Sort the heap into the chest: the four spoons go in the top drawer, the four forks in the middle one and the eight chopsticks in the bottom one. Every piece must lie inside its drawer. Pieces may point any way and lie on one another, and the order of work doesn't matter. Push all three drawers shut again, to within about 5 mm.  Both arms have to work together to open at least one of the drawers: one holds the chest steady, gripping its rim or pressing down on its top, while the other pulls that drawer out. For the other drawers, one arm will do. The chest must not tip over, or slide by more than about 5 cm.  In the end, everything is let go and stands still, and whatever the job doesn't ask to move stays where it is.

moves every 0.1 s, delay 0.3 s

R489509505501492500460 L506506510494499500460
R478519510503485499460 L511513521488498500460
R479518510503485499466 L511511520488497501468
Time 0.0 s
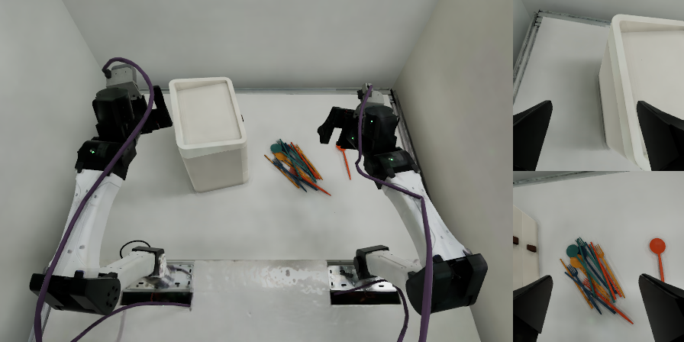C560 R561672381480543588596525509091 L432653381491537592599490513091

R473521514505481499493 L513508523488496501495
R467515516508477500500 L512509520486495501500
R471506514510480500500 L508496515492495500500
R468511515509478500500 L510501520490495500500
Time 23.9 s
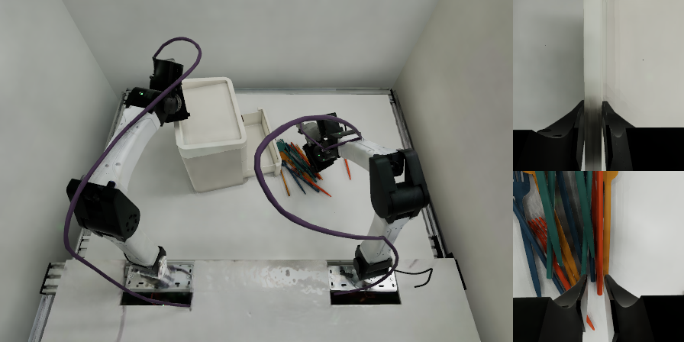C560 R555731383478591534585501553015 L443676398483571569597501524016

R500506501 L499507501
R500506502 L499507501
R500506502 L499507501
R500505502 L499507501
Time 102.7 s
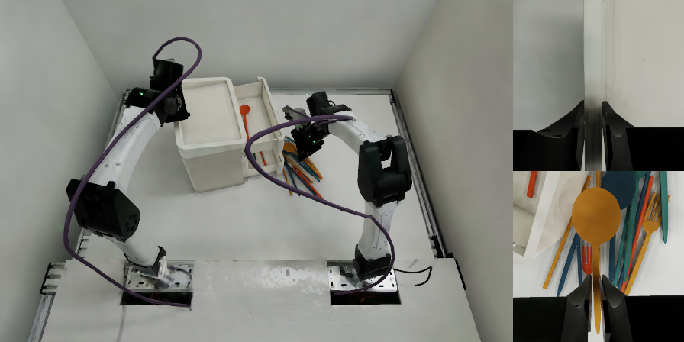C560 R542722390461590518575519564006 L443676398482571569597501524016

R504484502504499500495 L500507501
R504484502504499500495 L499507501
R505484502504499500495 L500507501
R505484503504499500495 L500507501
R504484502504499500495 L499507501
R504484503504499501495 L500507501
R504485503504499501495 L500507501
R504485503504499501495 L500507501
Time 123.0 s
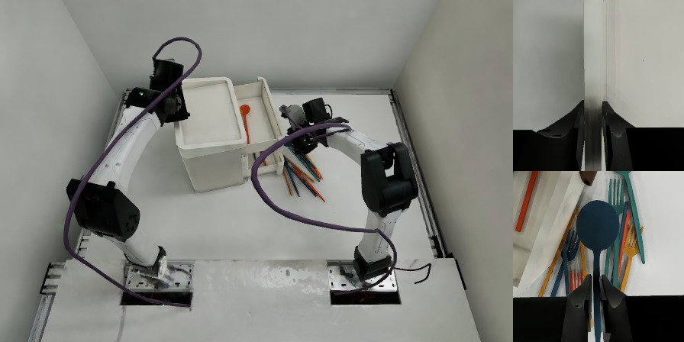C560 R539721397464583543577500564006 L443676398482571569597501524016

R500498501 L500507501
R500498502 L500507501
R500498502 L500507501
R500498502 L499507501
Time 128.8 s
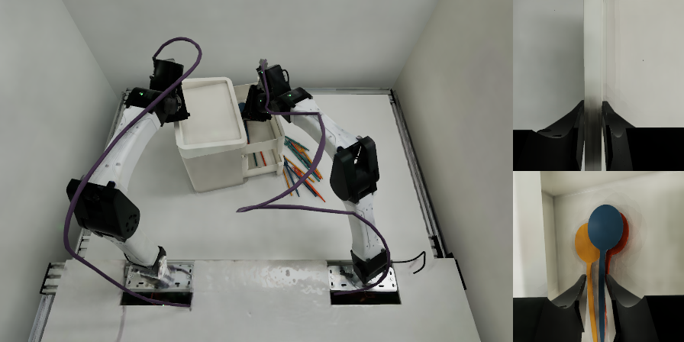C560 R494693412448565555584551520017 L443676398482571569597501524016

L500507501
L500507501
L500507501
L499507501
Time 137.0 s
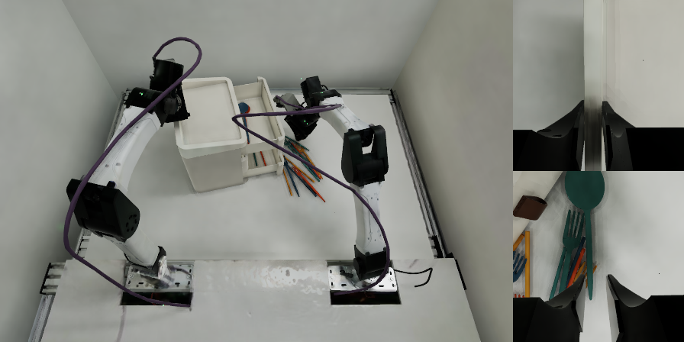C560 R543727417466590528559497581020 L443676398482571569597501524016

R506536493492499499500 L500507501
R506534493493499500500 L499507501
R506533493493499500500 L500507501
R506534493493500500500 L500507501
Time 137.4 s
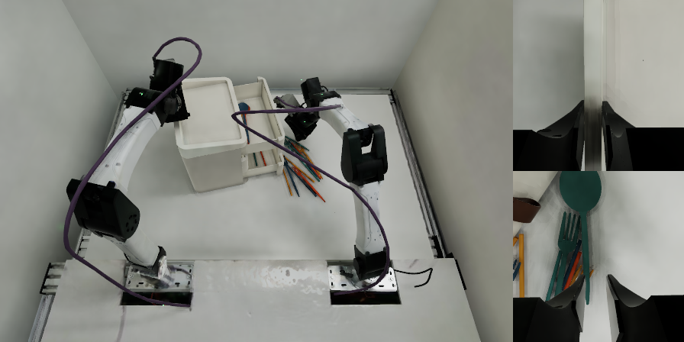C560 R543729418466590528558497581020 L443676398482571569597501524016

R505532493493500500500 L499507501
R506534493493500500500 L500507501
R506535492492500500500 L500507501
R506535492492500500500 L500507501
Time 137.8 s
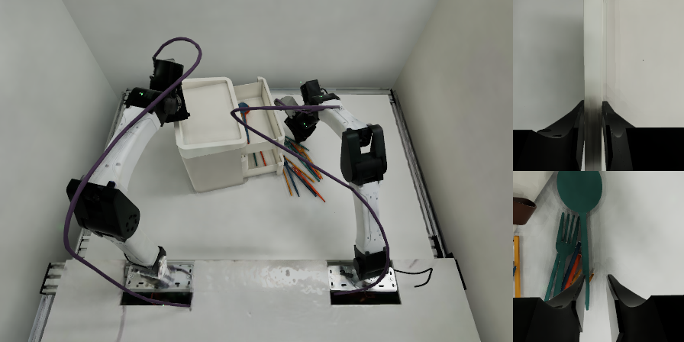C560 R543732418466590528558497581020 L443676398482571569597501524016

R506533491492500499500 L500507501
R506530491492500499500 L500507501
R506528490492500500500 L500507501
R506527491492500500500 L500507501
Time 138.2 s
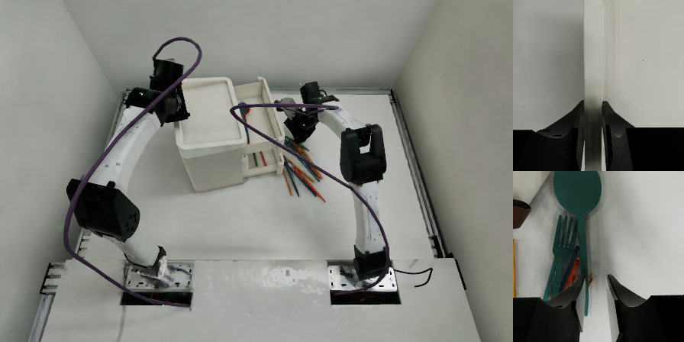C560 R543734418466590528558496581020 L443676398482571569597501524016

R506527491492500499500 L500507501
R506527491492500499500 L500507501
R506527491492500499500 L500507501
R506527490492500499500 L500507501
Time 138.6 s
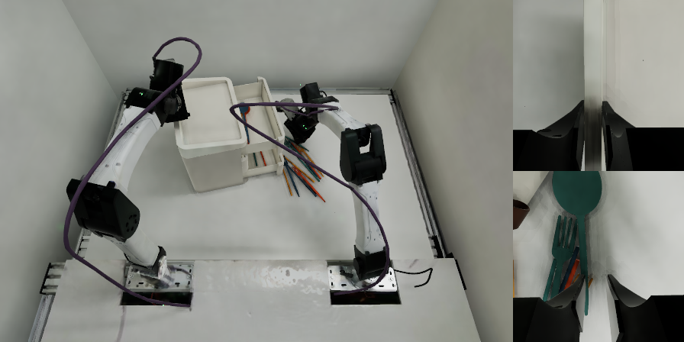C560 R543734418466590529558496581020 L443676398482571569597501524016

R506527490492500499500 L500507501
R506527490492500500500 L499507501
R506527490492500499500 L500507501
R506527490492500499500 L500507501
R506527490492500499500 L500507501
R506527490492500499500 L500507501
R506527490492500499500 L499507501
R506527490492500499500 L500507501
R506527490492500499500 L500507501
R506526490492500499500 L499507501
R500500500500500500500 L500507501
L500507501
R500500500 L499507501
R501500499 L499507501
R501499499 L500507501
R502499499 L499507501
R501496499 L500507501
R501493499 L500507501
R501493499 L500507501
R501490499 L500507501
R502487499 L500507501
R501487499 L500507501
R500486497 L499507501
R497486495 L499507501
R496486493 L500507501
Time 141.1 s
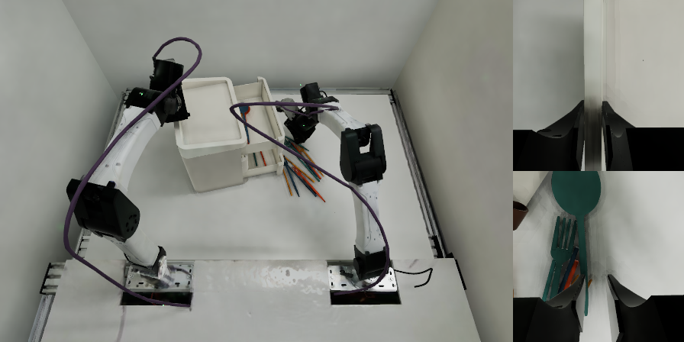C560 R543734418466589529558496581020 L443676398482571569597501524016

R495486491 L500507501
R495486491 L500507501
R495486492 L499507501
R495486495 L500507501
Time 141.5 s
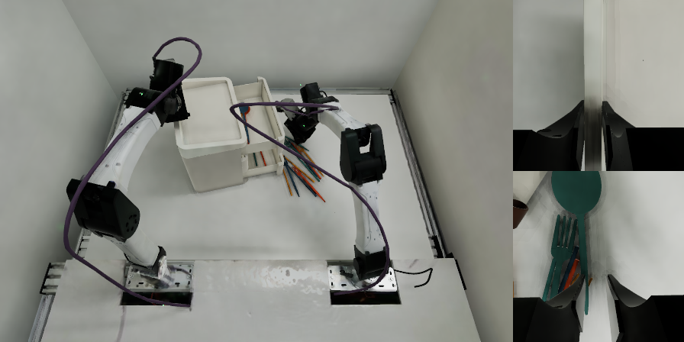C560 R543735418466590528558496581020 L443676398482571569597501524016

R496489496 L500507501
R496491496 L499507501
R496494496 L500507501
R496497496 L500507501
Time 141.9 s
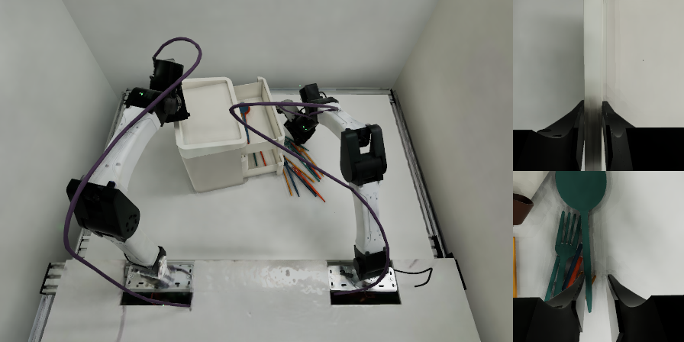C560 R543735417467590528558496581020 L443676398482571569597501524016

R496499496 L500507501
R496502496 L500507501
R496502496 L500507501
R496502496 L500507501
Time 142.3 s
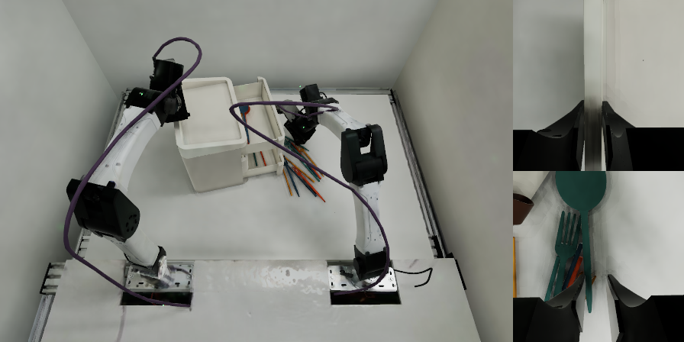C560 R543735417466590529558496581020 L443676398482571569597501524016

R496502496 L499507501
R496502495 L499507501
R496502495 L500507501
R496502495 L499507501
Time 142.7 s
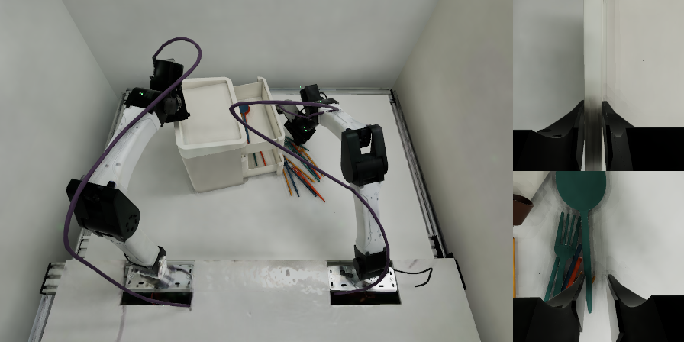C560 R543735417466589530558495581020 L443676398482571569597501524016

R496502495 L500507501
R496502495 L500507501
R496502495 L500507501
R496502495 L499507501
R496502495 L500507501
R497502495 L499507501
R497502495498500500480 L500507501
R497502495498500500480 L500507501
R497502495498500500488 L500507501
R499502496 L499507501
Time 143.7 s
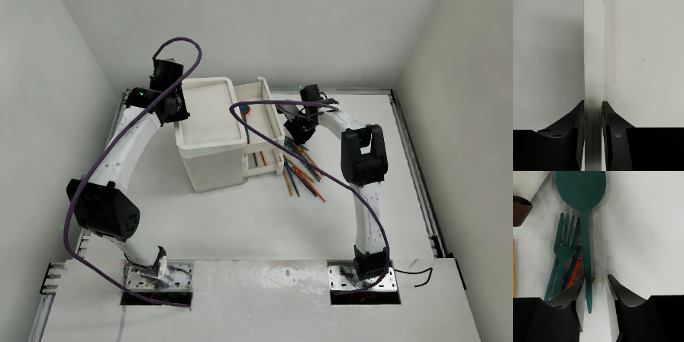C560 R543735417466589530558495581016 L443676398482571569597501524016

R499502495 L500507501
R499502496 L499507501
R501487496 L499507501
R504473497 L500507501
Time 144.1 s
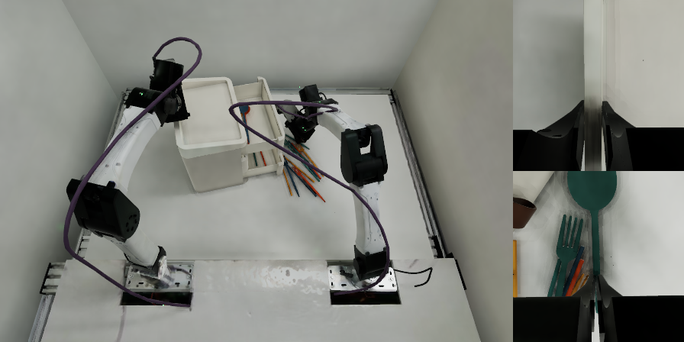C560 R542735417466589530558495581000 L443676398482571569597501524016

R506459498 L500507501
R508446500 L500507501
R506452502 L500507501
R506466499 L500507501
R505479495 L500507501
R504482495 L499507501
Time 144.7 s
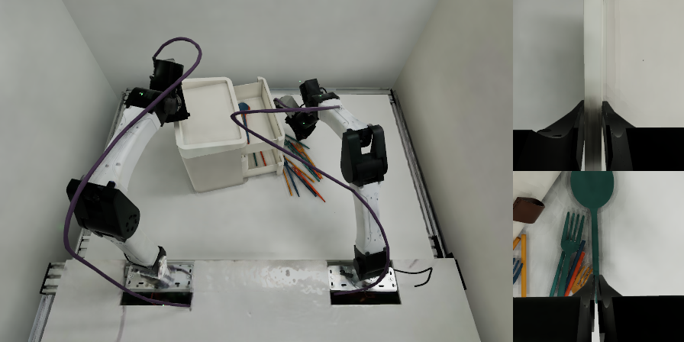C560 R542728417466590528558496581000 L443676398482571569597501524016

R502481499 L500507501
R502480500 L500507501
R502480501 L499507501
R502480501503500502500 L500507501
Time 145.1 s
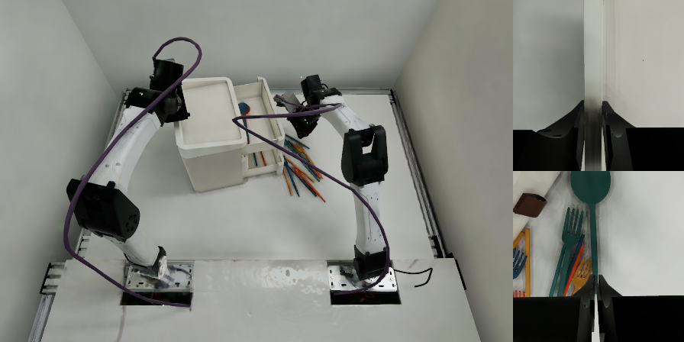C560 R543726416467591527559498581000 L443676398482571569597501524016

R502480501503500502500 L500507501
R502480501503500502500 L499507501
R502480502503500502500 L500507501
R502480502503500502500 L500507501
R502480502503500502500 L500507501
R502480501503500502500 L499507501
R502480501503500502500 L500507501
R501481501503499501500 L500507501
R501483501 L499507501
R500486500 L500507501
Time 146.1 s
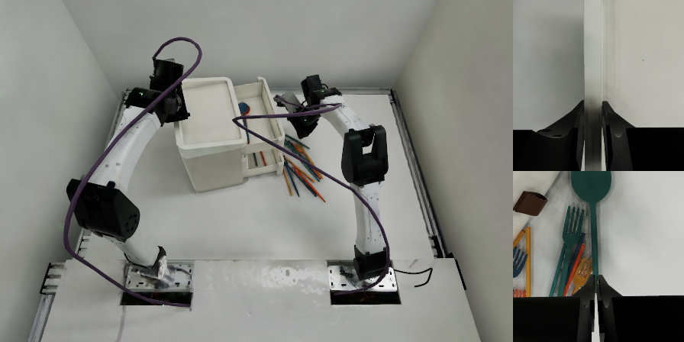C560 R544726416467591527559498581000 L443676398482571569597501524016

R500486500 L499507501
R500486500 L499507501
R500486500 L500507501
R500486500 L500507501
R500486500 L500507501
R500486501 L499507501
R500488501 L500507501
R500491502 L500507501
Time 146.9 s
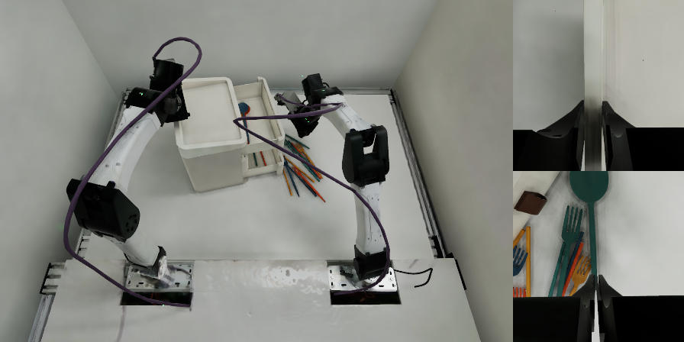C560 R544724416467590527559497581000 L443676398482571569597501524016

R499494503 L500507501
R500496502 L500507501
R499496503 L499507501
R494489507502499507516 L500507501
